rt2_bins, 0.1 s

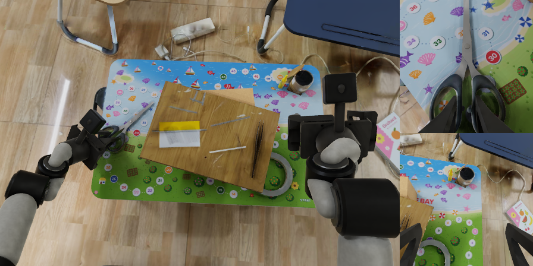R 576 -291 239, 71 -14 -69, 1 -98 21, 89. L 586 179 16, 52 -47 -72, -67 -74 -1, 19. Base. Camera 379 -70 732, 31 1 -95, 4 -100 0

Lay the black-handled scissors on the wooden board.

0 128 128 128 128 128 128 3 128 127 128 129 129 126 255 128 128 128
